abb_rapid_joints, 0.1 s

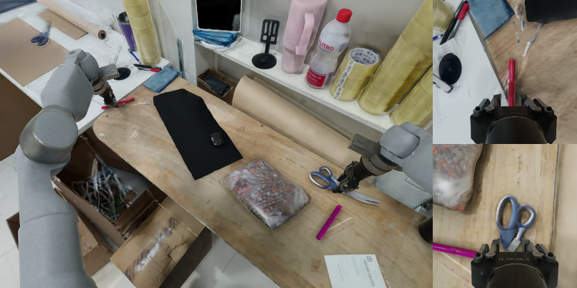R joints -125 -63 54 73 71 -18 -52, 569 -266 12, 5 17 -98, 97 -26 0, 41. L joints 152 48 -67 -20 -57 12 56, 698 632 18, 37 14 -92, -69 -62 -37, 35. Camera 98 15 805, 54 16 -82, 28 -96 0
T_ROB_R: MoveAbsJ [-125.5,-62.7,54.3,73.4,71.5,-18.1,-51.9], vmax, fine, tool0;
T_ROB_R: g_MoveTo 41.0;
T_ROB_L: MoveAbsJ [151.6,48.5,-67.3,-20.5,-57.1,12.3,55.6], vmax, fine, tool0;
T_ROB_L: g_MoveTo 34.9;

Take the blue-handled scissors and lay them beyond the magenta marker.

T_ROB_R: g_MoveTo 0.0;
T_ROB_L: MoveAbsJ [151.7,48.5,-67.3,-20.3,-57.1,12.2,55.7], vmax, fine, tool0;
T_ROB_L: g_MoveTo 32.5;
